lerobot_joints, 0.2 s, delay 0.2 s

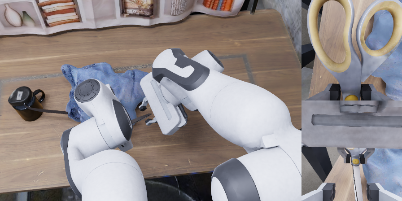R joints -17 3 26 -137 54 118 -89, 436 -69 219, -19 71 -68, 96 27 1, 39. L joints -117 32 88 -141 -64 134 -42, 423 12 184, 7 -23 -97, 97 25 1, 25. Camera 2 -31 1127, 47 -6 -88, -12 -99 0
{"right_j1.pos": -17.5, "right_j2.pos": 2.9, "right_j3.pos": 25.7, "right_j4.pos": -137.4, "right_j5.pos": 54.3, "right_j6.pos": 118.4, "right_j7.pos": -89.0, "right_grip.pos": 50, "left_j1.pos": -117.1, "left_j2.pos": 31.7, "left_j3.pos": 88.2, "left_j4.pos": -141.0, "left_j5.pos": -63.6, "left_j6.pos": 133.7, "left_j7.pos": -41.9, "left_grip.pos": 31}

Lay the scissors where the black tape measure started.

{"right_j1.pos": -17.0, "right_j2.pos": 3.0, "right_j3.pos": 25.6, "right_j4.pos": -137.0, "right_j5.pos": 54.1, "right_j6.pos": 118.3, "right_j7.pos": -87.8, "right_grip.pos": 50, "left_j1.pos": -118.3, "left_j2.pos": 31.8, "left_j3.pos": 89.1, "left_j4.pos": -141.6, "left_j5.pos": -63.6, "left_j6.pos": 133.2, "left_j7.pos": -42.9, "left_grip.pos": 19}
